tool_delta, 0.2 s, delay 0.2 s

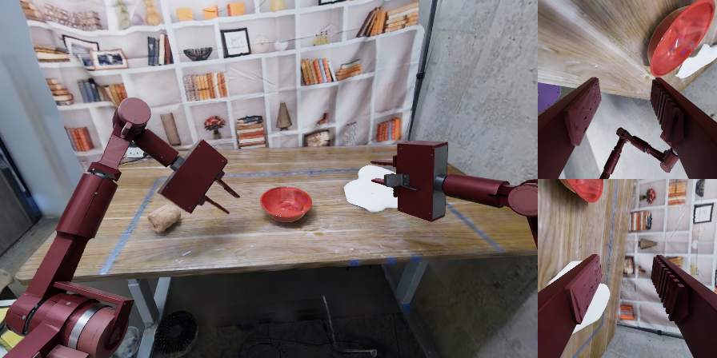R 282 319 579, -42 30 86, -14 -95 27, 41. L -103 399 551, 68 73 6, 50 -53 68, 42. Base. Camera 524, 0 51 86, 100 0 0

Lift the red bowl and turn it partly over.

R500500500500500500499 L500500500500500500498 B519499485
